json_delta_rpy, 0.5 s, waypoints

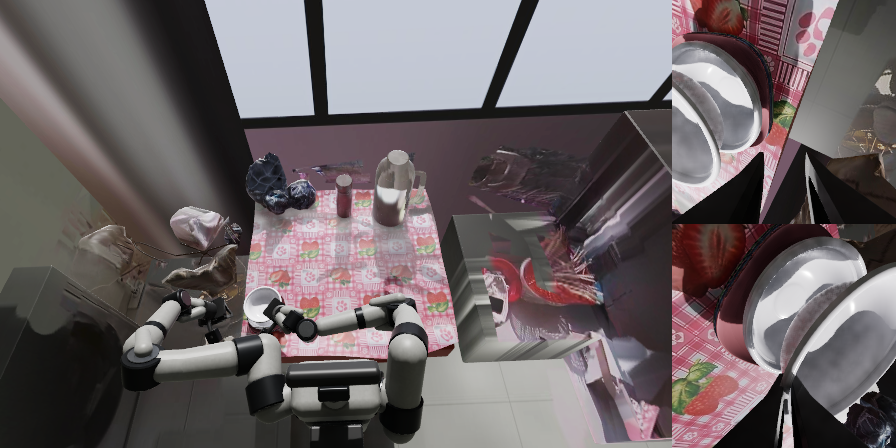R 315 216 121, 40 34 -85, 44 75 50, 4. L 301 388 129, 15 -35 -92, -26 89 -38, 28. Camera -146 -22 1347, 56 1 -83, -1 -100 -3

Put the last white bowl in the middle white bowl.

{"right": {"position": {"x": -1.5, "y": 6.0, "z": -35.7}, "rotation": {"roll": 0.0, "pitch": 0.1, "yaw": 0.2}, "grip": 0.21}, "left": {"position": {"x": 0.1, "y": -0.1, "z": 0.0}, "rotation": {"roll": 0.0, "pitch": 0.1, "yaw": -0.1}, "grip": 0.32}}
